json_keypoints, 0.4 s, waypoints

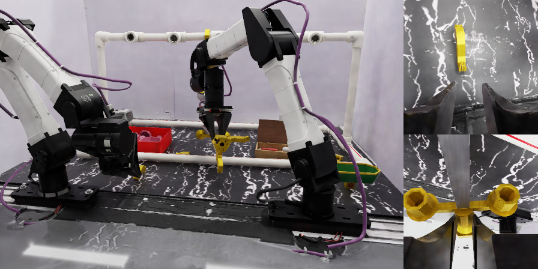R 202 -68 112, -30 -4 -95, 36 -93 -7, 20. L 89 142 44, 80 -22 -57, -11 -97 22, 38. Camera -589 -155 383, 94 15 -31, 16 -99 0
{"right": {"points": [238.2, -62.8, 226.0, 195.0, -49.3, 113.1, 209.8, -86.8, 110.1]}, "left": {"points": [-6.8, 167.7, 111.7, 85.7, 113.7, 50.2, 91.8, 169.9, 37.4]}}

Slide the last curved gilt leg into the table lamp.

{"right": {"points": [230.3, -63.1, 239.0, 184.2, -41.2, 129.7, 190.8, -65.7, 125.0]}, "left": {"points": [-7.7, 168.3, 111.2, 84.6, 114.9, 48.8, 90.6, 171.6, 36.5]}}
